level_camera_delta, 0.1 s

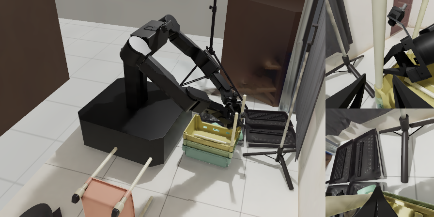R 481 1180 1539, 78 61 13, -18 43 -89, 0. L 468 1143 1602, 25 14 -96, -97 0 -25, 44. Base. Camera 1403, 0 56 83, 100 0 0

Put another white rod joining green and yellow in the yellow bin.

R500500500 L498500497498499501501 B500500500
